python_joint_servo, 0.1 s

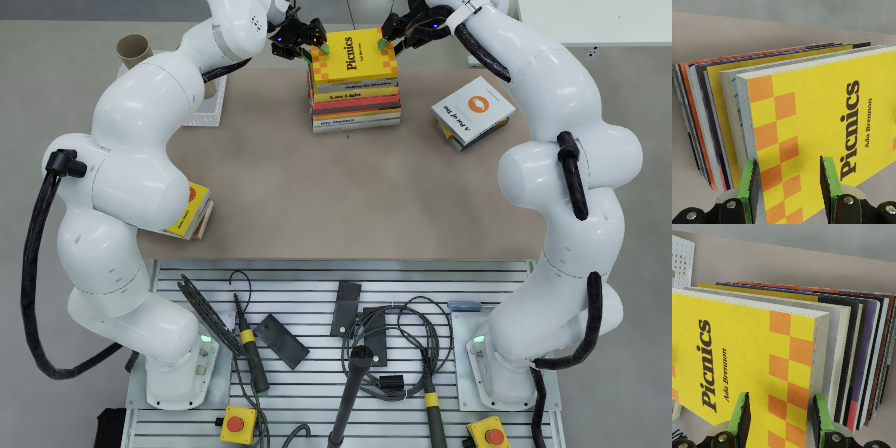R joints 17 22 -2 -84 37 113 -8, 666 -112 226, 5 57 -82, 19 -81 -56, 46. L joints -22 14 1 -98 -37 131 -5, 643 64 231, 19 -56 -81, 1 -82 57, 46. Camera -215 16 1171, 40 0 -92, 0 -100 0
right.servo_j([0.291, 0.390, -0.039, -1.465, 0.646, 1.966, -0.139])
right.gripper.move(0.046)
left.servo_j([-0.383, 0.244, 0.011, -1.711, -0.641, 2.281, -0.086])
left.gripper.move(0.046)

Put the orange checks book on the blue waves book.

right.servo_j([0.291, 0.398, -0.028, -1.466, 0.674, 1.975, -0.153])
left.servo_j([-0.392, 0.253, -0.001, -1.713, -0.656, 2.309, -0.089])
